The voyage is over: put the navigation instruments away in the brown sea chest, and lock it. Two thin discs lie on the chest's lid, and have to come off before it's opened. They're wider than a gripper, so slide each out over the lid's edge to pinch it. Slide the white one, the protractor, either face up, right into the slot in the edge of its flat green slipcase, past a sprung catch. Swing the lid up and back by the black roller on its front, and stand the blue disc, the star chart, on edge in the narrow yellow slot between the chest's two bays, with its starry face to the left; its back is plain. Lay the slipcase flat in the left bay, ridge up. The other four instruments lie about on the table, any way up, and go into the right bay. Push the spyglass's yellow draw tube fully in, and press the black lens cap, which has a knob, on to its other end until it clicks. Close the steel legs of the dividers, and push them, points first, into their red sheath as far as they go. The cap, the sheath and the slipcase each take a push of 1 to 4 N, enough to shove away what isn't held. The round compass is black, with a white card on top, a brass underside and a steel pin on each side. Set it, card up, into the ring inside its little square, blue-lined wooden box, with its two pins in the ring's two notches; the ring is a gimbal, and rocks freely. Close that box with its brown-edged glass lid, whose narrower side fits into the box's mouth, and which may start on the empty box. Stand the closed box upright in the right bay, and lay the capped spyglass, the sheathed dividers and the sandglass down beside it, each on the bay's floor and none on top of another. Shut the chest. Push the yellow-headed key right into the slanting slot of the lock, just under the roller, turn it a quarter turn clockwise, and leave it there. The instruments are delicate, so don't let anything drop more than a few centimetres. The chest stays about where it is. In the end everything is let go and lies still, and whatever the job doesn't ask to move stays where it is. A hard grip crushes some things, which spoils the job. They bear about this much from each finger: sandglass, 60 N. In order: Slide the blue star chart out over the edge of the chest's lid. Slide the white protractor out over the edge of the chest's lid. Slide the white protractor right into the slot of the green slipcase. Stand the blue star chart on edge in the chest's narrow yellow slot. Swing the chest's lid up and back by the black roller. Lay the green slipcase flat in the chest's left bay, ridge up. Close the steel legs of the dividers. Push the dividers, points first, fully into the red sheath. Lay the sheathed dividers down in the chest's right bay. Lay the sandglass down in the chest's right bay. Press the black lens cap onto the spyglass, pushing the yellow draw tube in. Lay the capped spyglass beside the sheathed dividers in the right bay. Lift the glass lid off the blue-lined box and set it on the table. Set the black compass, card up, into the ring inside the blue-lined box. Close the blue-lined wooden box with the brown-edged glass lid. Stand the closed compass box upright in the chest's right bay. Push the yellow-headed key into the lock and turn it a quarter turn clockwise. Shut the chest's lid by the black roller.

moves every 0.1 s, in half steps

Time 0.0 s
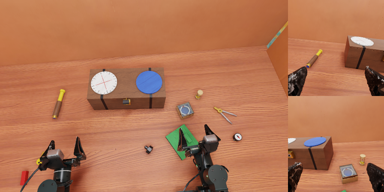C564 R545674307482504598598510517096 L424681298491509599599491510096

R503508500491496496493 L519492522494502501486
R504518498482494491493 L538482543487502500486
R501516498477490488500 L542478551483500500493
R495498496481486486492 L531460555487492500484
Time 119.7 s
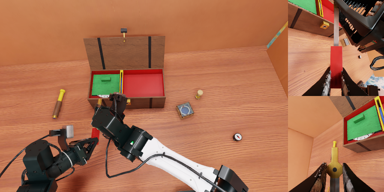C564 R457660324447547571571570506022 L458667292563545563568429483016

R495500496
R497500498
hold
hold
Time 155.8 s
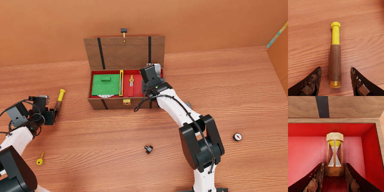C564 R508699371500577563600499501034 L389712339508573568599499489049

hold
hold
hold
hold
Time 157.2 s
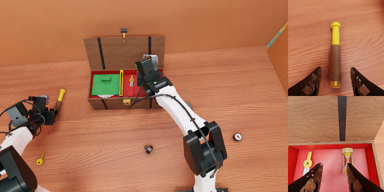C564 R502683373493573568600509501035 L389712339508573568599499489049

R435520504486500515500
R449530502484502511500
R454522501486502509500
R452514504490502510500
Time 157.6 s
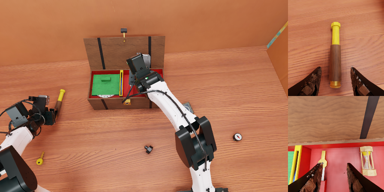C564 R492685374488577563599516501035 L389712339508573568599499489049

R456514502491500508500
R464516501492500507500
R471516499492500504500
R474516498492500504500
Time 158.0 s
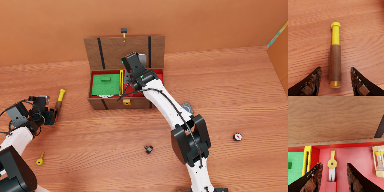C564 R487686374485578560598519500035 L389712339508573568599499489049

R474516498492500504500
R476516499493500502500
R476518499493500502500
R481516498
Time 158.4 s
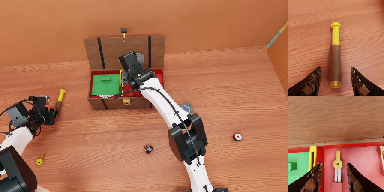C564 R484686375483579559598522499035 L389712339508573568599499489049

R487516498
R492514497
R494514498
R495516496
R495516496
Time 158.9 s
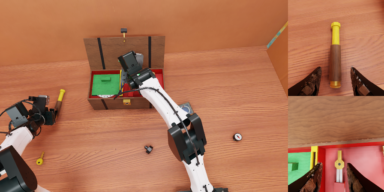C564 R483687375483579558598522499035 L389712339508573568599499489049

R495514496
R497508498
hold
hold
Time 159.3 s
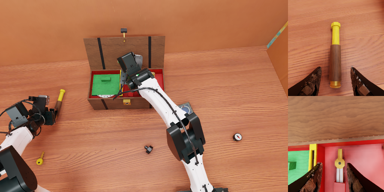C564 R483688374483580557598521499035 L389712339508573568599499489049

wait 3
R502518501497500498500
R502532504495500496500
R502544504494502495500
R503536502495502496500
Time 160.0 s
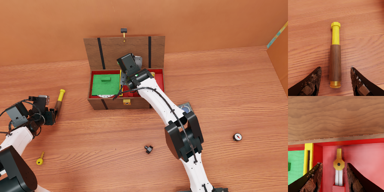C564 R483693374484582555598520498035 L389712339508573568599499489049

R503526502495502496500
R505518504
R505520504
R505524504497502498500
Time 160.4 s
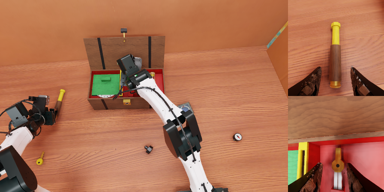C564 R482695375485583554598519498035 L389712339508573568599499489049

R508526503
R508530503495502496500
R508526503495502496500
R508518503
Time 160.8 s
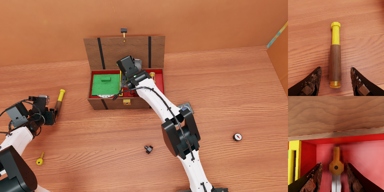C564 R482699375486584552598518497035 L389712339508573568599499489049

R508508503
R508502503
R508502503
R508502503
R508502503
R505502504
R503500502
hold
R502502501500500500466
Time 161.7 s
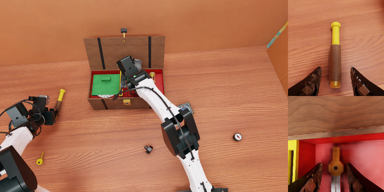C564 R482699375486584552598518497035 L389712339508573568599499489049

R502502501500500500466
R502502501500500500479
R502502501500500500479
R502502501500500500479
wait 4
R508500499
R514500498
R515500496
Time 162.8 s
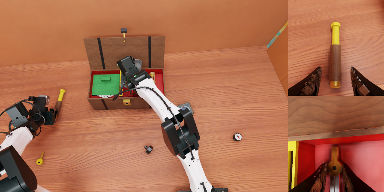C564 R482700375486584552598518497022 L389712339508573568599499489049

R519498492
R525498486
R523498479
R521498476
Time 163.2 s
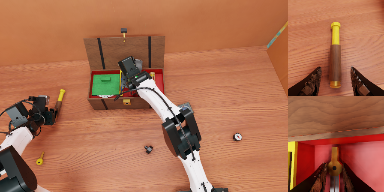C564 R483700375485583553598519497022 L389712339508573568599499489049

R516498472
R515498469
R513498465
R512498467496500495490
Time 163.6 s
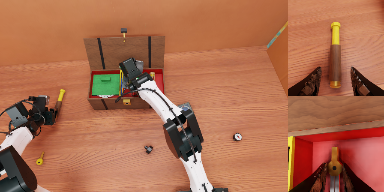C564 R484700373485583553598519497022 L389712339508573568599499489049

R511498466496500495490
R511498466
R511498468
R509498464
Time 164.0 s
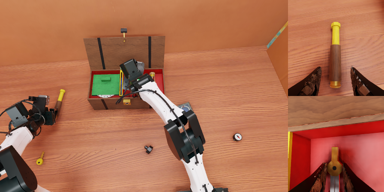C564 R485700372485583553598519497022 L389712339508573568599499489049

R507498463
R506498462
R504498468
R504498471
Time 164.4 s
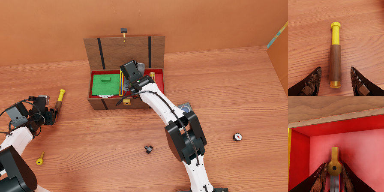C564 R485700371486583553598519496022 L389712339508573568599499489049

R503498472
R503498472
R503498472
R501496476
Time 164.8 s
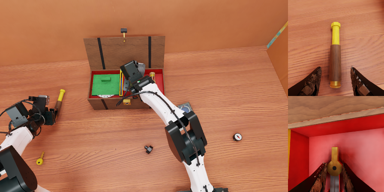C564 R486699371486583554598519495022 L389712339508573568599499489049

R499496474497496498490
R499496474497496498490
R499496474495496496490
R499498474495496496490
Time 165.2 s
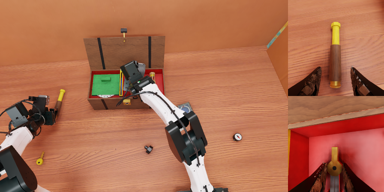C564 R486699371486583555598520495022 L389712339508573568599499489049

R498496476495494496490
R501496488497496498490
R501496498498498499490
R502496507
R503496512500500500490
R502496514
R494498515
R486498515
